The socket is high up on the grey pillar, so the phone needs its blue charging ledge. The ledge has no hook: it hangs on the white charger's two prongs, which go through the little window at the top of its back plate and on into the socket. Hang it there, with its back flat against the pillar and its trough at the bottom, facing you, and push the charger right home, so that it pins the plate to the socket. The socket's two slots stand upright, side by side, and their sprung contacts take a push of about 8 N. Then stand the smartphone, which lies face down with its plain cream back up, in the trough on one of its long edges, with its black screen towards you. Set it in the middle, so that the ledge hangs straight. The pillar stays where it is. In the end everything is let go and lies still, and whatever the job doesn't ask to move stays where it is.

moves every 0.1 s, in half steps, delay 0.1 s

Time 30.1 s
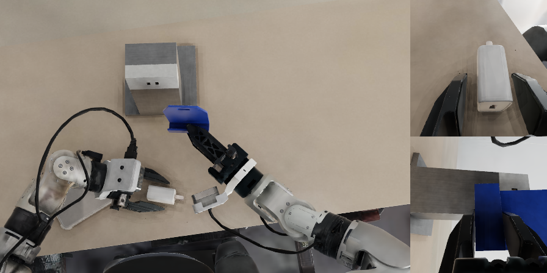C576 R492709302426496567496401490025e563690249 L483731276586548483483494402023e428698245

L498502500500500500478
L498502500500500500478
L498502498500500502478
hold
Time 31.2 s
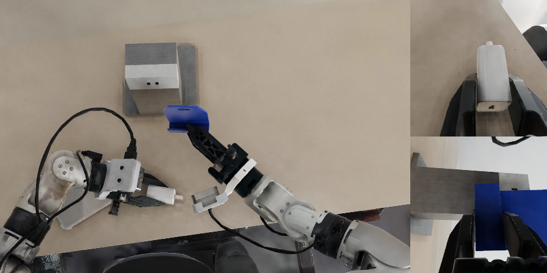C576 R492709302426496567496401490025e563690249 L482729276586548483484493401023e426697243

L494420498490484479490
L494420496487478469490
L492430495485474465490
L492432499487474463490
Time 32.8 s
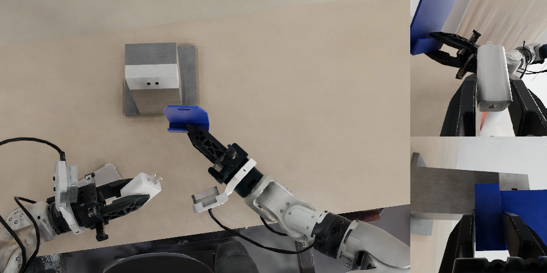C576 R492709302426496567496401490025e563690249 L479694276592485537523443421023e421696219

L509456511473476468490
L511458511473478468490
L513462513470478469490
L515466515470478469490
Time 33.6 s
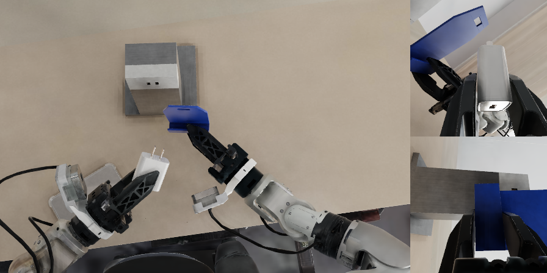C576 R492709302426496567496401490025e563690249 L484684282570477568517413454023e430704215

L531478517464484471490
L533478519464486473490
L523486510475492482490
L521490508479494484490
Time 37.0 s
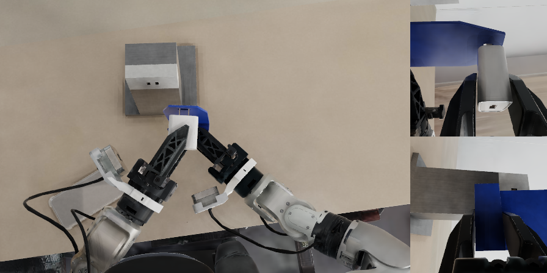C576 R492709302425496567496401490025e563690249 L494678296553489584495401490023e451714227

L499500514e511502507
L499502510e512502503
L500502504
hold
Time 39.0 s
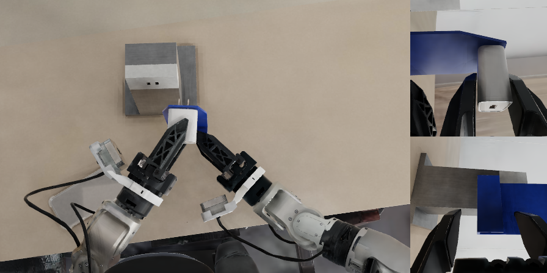C576 R497710298426498567495401491053e566687246 L493678297552490585495401491023e451713227

R516490471508488503527 L466538501502492502490
R506490478510484503516 L459546511498492502490
R501496484510486501500 L462536519496492502490
R497498488508486501500 L468528521494494501490
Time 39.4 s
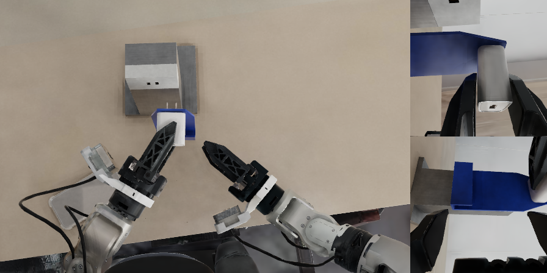C576 R498708294421491560499401484080e568684244 L487685299548492587497400492023e448713224

R499500492504492498500 L479520514494496501490
R500502494502494498500 L483516515494498500490e508502501
R502502494502496498500 L485510515494498500490e514502503
R502502494504494498500 L485512517494496501490
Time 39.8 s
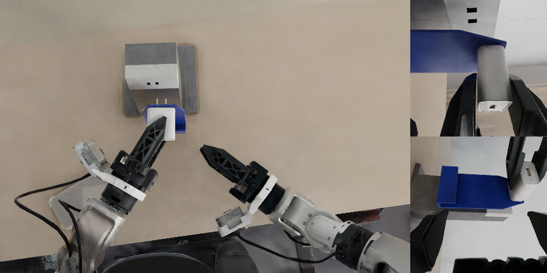C576 R498707293418490557500402482080e568684245 L485687301547495588497400495023e447713224

R502502496 L487512513494498501490
R502502498 L489512511
R500502498502496498500 L489510511494498500490
R500502496 L489508511
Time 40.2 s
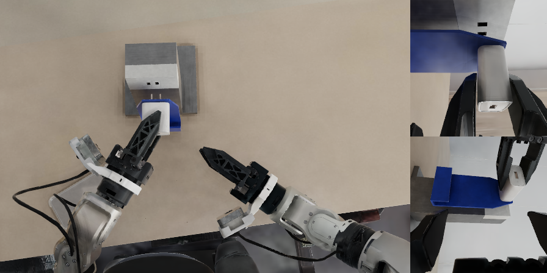C576 R498707292417489554500402481080e568683245 L483689304546498589498400499023e448713225

R502502496 L491506509496498500490
R502504498 L494506505e512502503
R502504498 L496500504e512502501
L498500502
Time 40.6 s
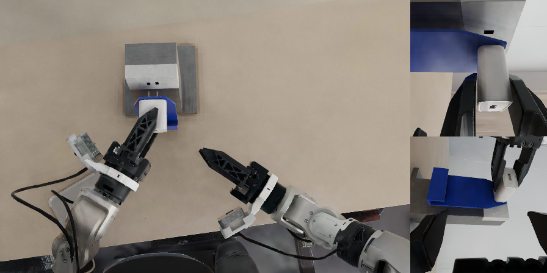C576 R498707292416489554500402480080e568683245 L482690305546499589497400500023e448713226

hold
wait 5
L500500504500500502490
L499498508
L499498512
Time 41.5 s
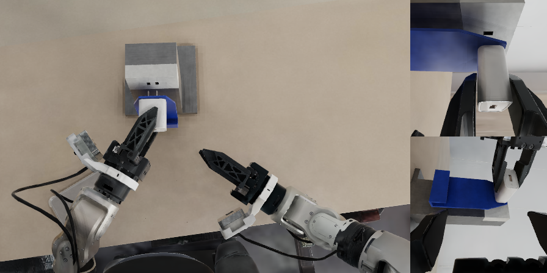C576 R498707292416490554500402481080e568683245 L482690305546499589498400500023e449713227

L499500512
L499502512e515502509
L499502512e519502510
L499502512500498502490
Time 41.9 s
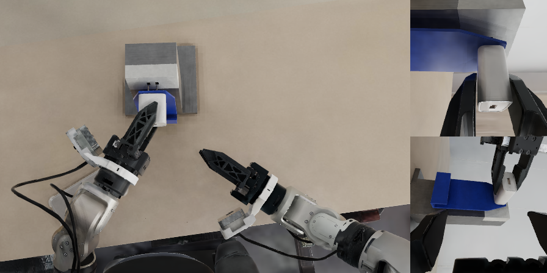C576 R498707292416490554500402481080e568683245 L482690307546499589498400500023e450713229

L499502512
L499502512
L497500512
L495500512498498500490
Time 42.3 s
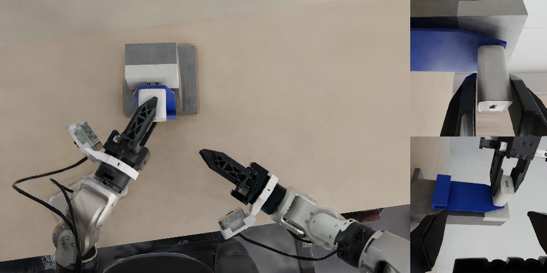C576 R498707292416490554500402481080e568683245 L482690309546500589500400500023e452713230

L495500514e519500510
L495500516e523502510
L493500515
L493500509500496500490
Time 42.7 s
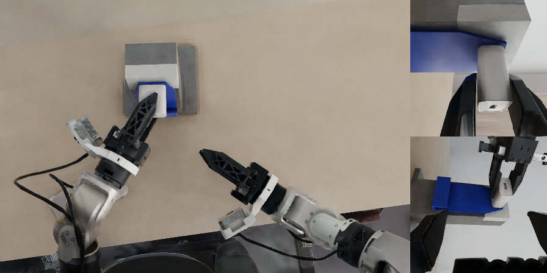C576 R498707292416490554500402481080e568683245 L482690311546501589500400501023e454714232

L493500509
L493500509
L491500509
L491500507e516500503
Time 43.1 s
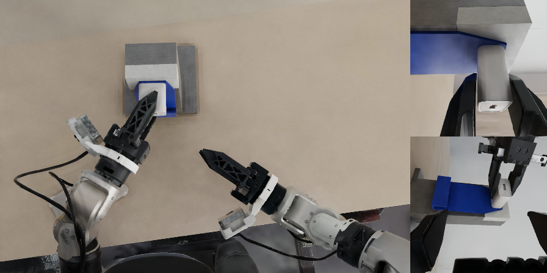C576 R498707292416490554500402480080e568683245 L482690311546500589500400501023e455714232

L491500507e516500503
L491500507
L493500507
L491500507
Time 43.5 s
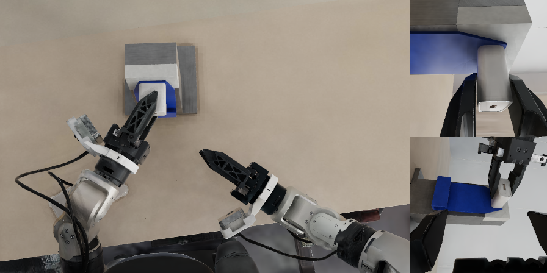C576 R498707292416490554500402480080e568683245 L482690311546500589499400500023e456714232

L493500507
L491500507
L491500507
L496500504500498500532
L500500500500500502532
L504498496500502500526
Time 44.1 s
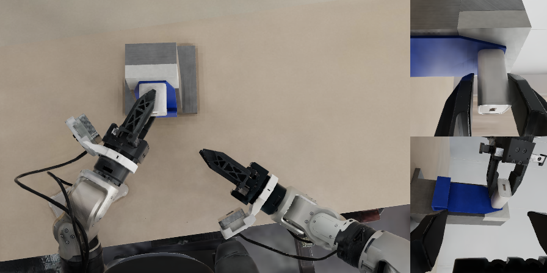C576 R498707292416490554500402480080e568683245 L480690312543501590499400501048e456714232

L508498495500504500506
L492498471
L479500444500502500500
L480496448
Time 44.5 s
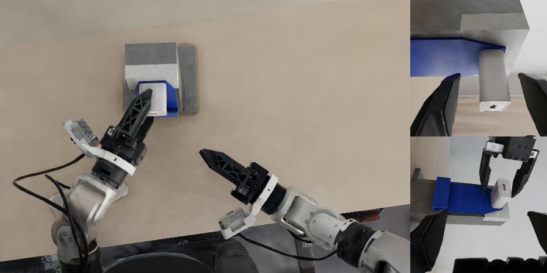C576 R498707292416490554500402480080e568683245 L479691308544502590500400502054e455714229

L476498454507502513527
L470508453510504527527
L465520457513502537515e467494459
L473518468515502539500e473492468
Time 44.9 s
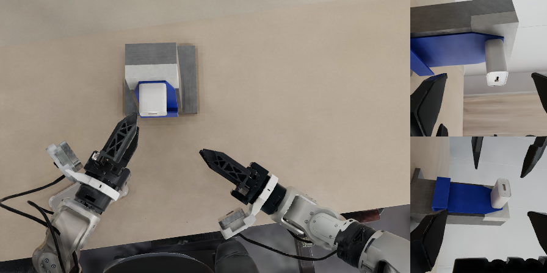C576 R498707292416490554500402480080e568683245 L473693300544503590513401497080e450713221

L474522478514502543500
L472526480512504545500
L472526480512506545500
L470528479510508545500
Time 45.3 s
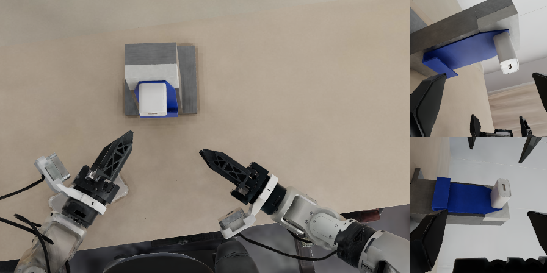C576 R498707292416490554500402480080e568683245 L470697296545507589539409488080e444711217

L470530479510510545500
L470530479510510545500
L468530479508512543500
L468530479508514543500
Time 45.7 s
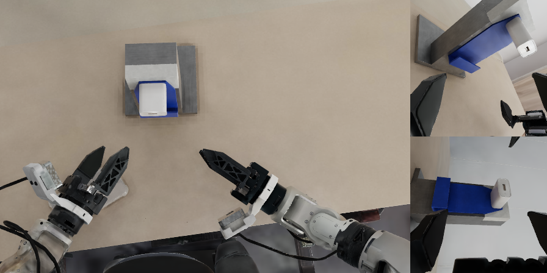C576 R498707292416490554500402480080e568683245 L466702291550515585562425477080e437708213

L468530479508516543500
L465532481506516543500
L465530481504518543500
L465530481503520540500
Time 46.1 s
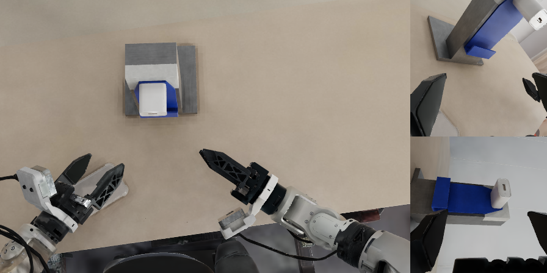C576 R498707292416490554500402480080e568683245 L462707287556524580575444465080e431703211

L465530481503522540500
L465528481503522540500
L465526483503522538500
L467526483501524538500
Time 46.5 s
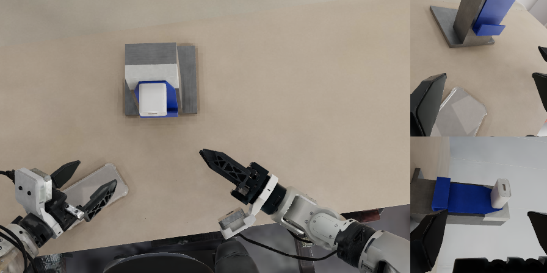C576 R498707292416490554500402480080e568683245 L458712283561536571579462451080e425697211

L467526483499526538500
L467526483499526538500
L467524483499526536500
L467524483499528536500
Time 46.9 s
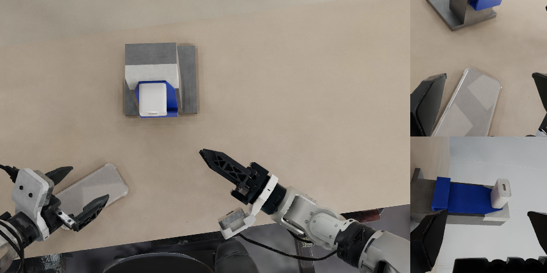C576 R498707292416490554500402480080e568683245 L454716279563551559575479437080e419691212

L467522485497528534500
L467522485495528534500
L475514492496518524500
L476510496498516520500
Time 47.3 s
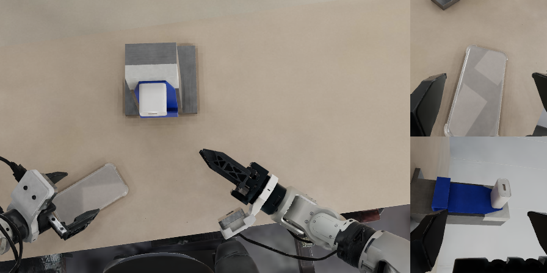C576 R498707292416490554500402480080e568683245 L451720276563562547567488427080e416686214

L478510496499514518500
L476510496498516522500
L480508498501510516500
L480506498501510516500
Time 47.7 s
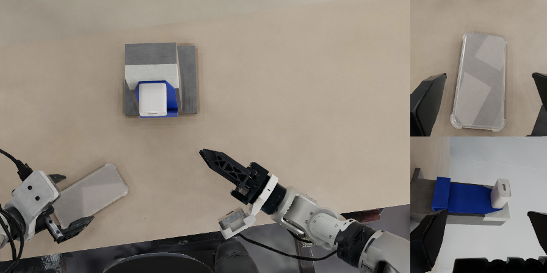C576 R498707292416490554500402480080e568683245 L449722274561569539559493420080e414682216

L478506498499512518500
L476508496498514520500
L480504500501508514500
L484502503501502508500
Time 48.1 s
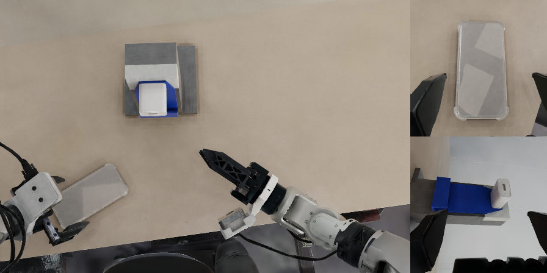C576 R498707292416490554500402480080e568683245 L448723273559574533553496416080e413681217

L488498505
L487498507
L487496507
L487496507
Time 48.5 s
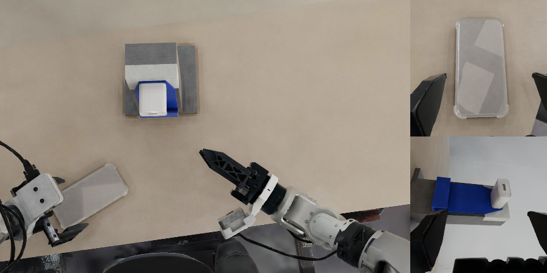C576 R498707292416490554500402480080e568683245 L448724273558574533553496415080e413680217

L487496507
L492498505
L496500504
hold
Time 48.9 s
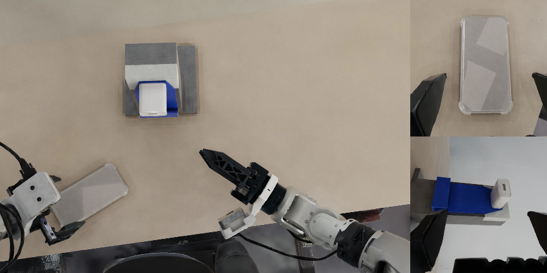C576 R498707292416490554500402480080e568683245 L446723274557575534554497416080e413680218

hold
L506514502
L511528507
L515538509
L516542505
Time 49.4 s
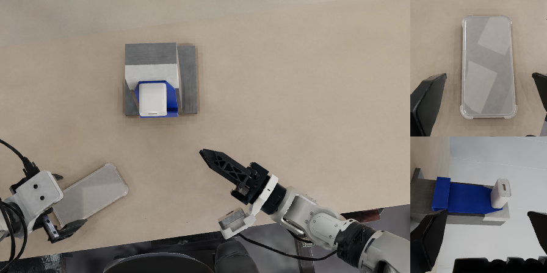C576 R498707292416490554500402480080e568683245 L448726275557575534554498416080e414682219

L514538503
L512532503
L508522503
L508516501
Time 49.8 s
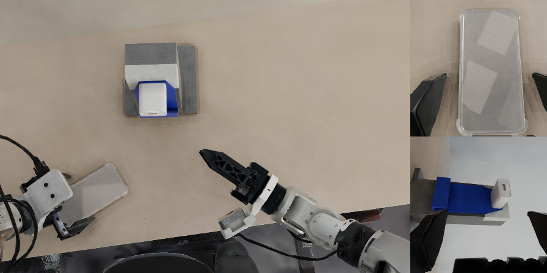C576 R498707292416490554500402480080e568683245 L449732276557575534554497416080e415685220

L506510499
L506504500
L504502500500500498460
L506502500500500498460
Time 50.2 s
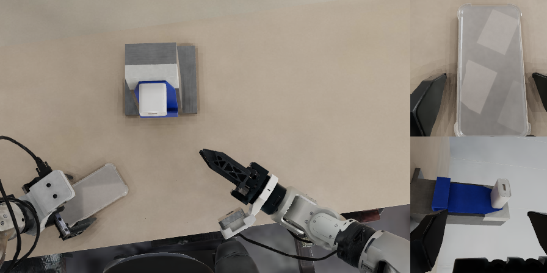C576 R498707292416490554500402480080e568683245 L449733276556575534554497416067e415686221

L506500500500500498460
L506500500500500498460
L504500500500500500460
L504500498500500500460
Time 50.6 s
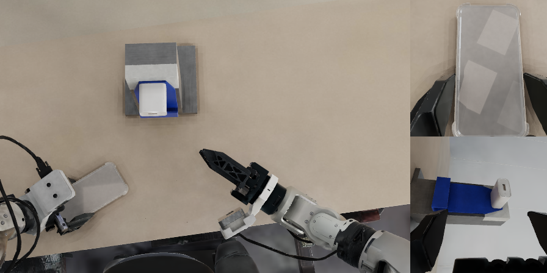C576 R498707292416490554500402480080e568683245 L450733276557575534554497416062e415686221

hold
hold
R498500498502496502500 L504472498496500496490
R496502498504492502500 L506442499495500494490
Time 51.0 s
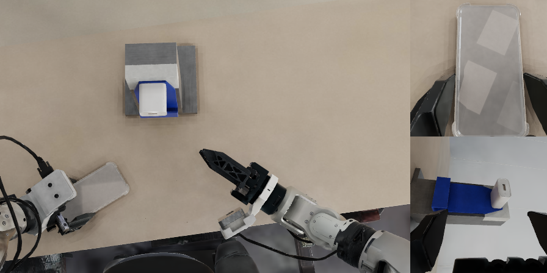C576 R498707292416489553500402480080e568683246 L450731276557575533554496416062e414685222

R493504493504486500500 L518436500485498483490
R491504491506482500500 L528446502478496474490
R489506491506480500500 L534464499471494467490
R489506491506480500500 L533474495467492467490
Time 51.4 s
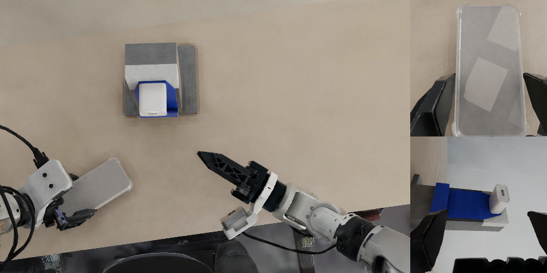C576 R497708291411487544503403477080e567684247 L454722277566570526554479419062e414684226

R489506491504482500500 L535478491465492467490
R491506489504482500500 L535478493465492465490
R489506489506480502500 L535478493467494465490
R491506491506480502500 L535476493467494465490
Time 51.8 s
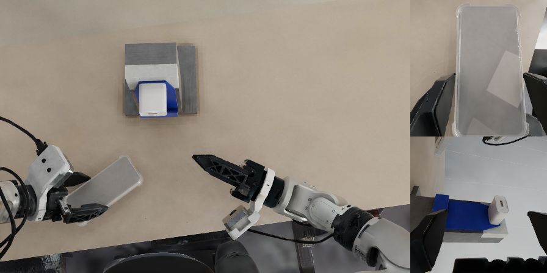C576 R495709289407485534506404474080e566685250 L459718277577561518552456426062e415685230

R491508491506480500500 L535474495467494465490
R491508491504482500500 L535472495467494465490
R491506491506482500500 L535472495467494465490
R491506493506482500500 L537472495467494465490
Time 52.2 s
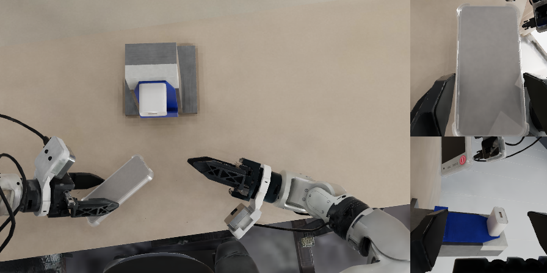C576 R494710287404484523509404472080e563686253 L465714277587549511544434439062e417688235

R491506493506482500500 L536470497467494465490
R491506493504482500500 L534470497469494465490
R494504496504488500500 L522478500478496476490
R496502496504490500500 L520478500482496478490
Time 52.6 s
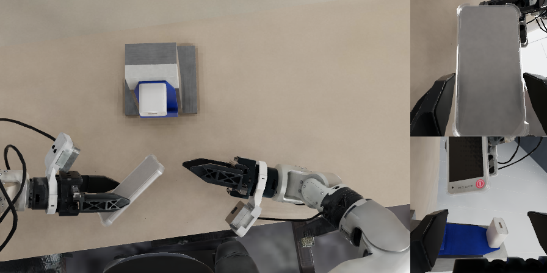C576 R492711286402483513512405470080e561686256 L470711276594534507533418454062e419691238

R496502498504490500500 L518478501484496481490
R494500498502490502500 L522476500484498479490
R496500500502492500500 L516476503489498483490
R496500500502494500500 L514478503489498483490
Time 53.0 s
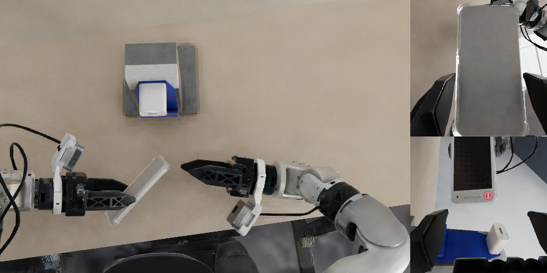C576 R492712285402483507514406469080e560687257 L472709277597525506526410464062e421693239

R494500500502494500500 L514478501489498483490
R494500500502494502500 L516476501490498481490e498494504
R496498500502494502500 L516476501489498483490e494490503
L512480503495498488490
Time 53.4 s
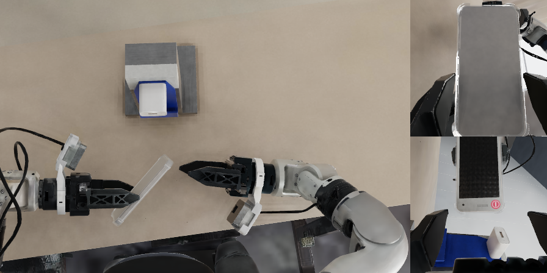C576 R491712285402482504516406469080e559687258 L474707277598519506520407471062e421693240

L508484503499500490490
R498498502 L502486504500500494490
R498496504 L502488502
R498498502 L502488502
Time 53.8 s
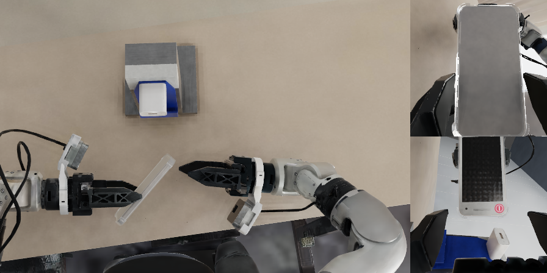C576 R491712285402482503516406469080e558687258 L475707277598517506518406471062e421693240

L502488502
L500490502
L500494502
hold
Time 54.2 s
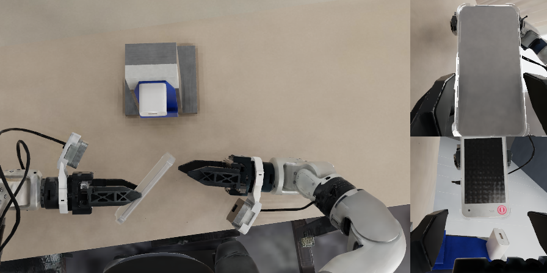C576 R491712285402482503516406469080e558687259 L475706277599516506517406471062e421693240

hold
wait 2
R487494507
R475490512502502502500
R471488516
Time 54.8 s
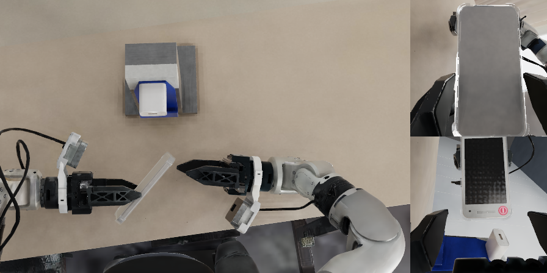C576 R488711285402481503517407469080e557688259 L475705277599516506517406471062e421692240

R483492513
R485494509
R486496505
R482492504
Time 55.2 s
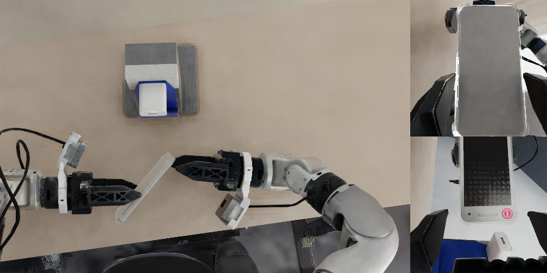C576 R486711287402481503517407468080e556688260 L475705277599516506517406471062e421692240

R484492503
R484492503
R484492503
R486492503
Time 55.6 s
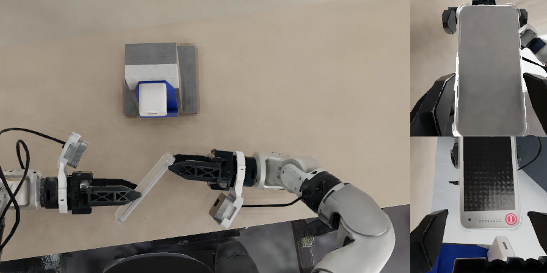C576 R483710287402481503517407468080e555688261 L475705277599516506517406471062e421692240

R490494501
R494494501
R496494502
R498496502502500502460
